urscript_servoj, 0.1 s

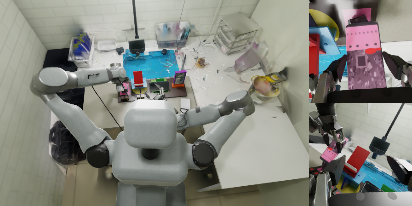R joints -150 -48 73 125 41 20 63, 471 34 199, 78 62 8, 55 -74 39, 79. L joints 106 54 -61 -108 14 -9 45, 559 239 130, 51 11 -85, -19 98 1, 66. Camera -187 -14 1140, 50 1 -87, 4 -100 1
servoj([-2.6104, -0.8319, 1.2717, 2.1816, 0.7168, 0.3542, 1.1064]) # right
rq_move(55) # right
servoj([1.8428, 0.9491, -1.0721, -1.8895, 0.2390, -0.1542, 0.7883]) # left
rq_move(87) # left

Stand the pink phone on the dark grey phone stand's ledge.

rq_move(52) # right
servoj([1.8232, 0.9474, -1.0759, -1.8878, 0.2330, -0.1573, 0.7984]) # left
rq_move(190) # left
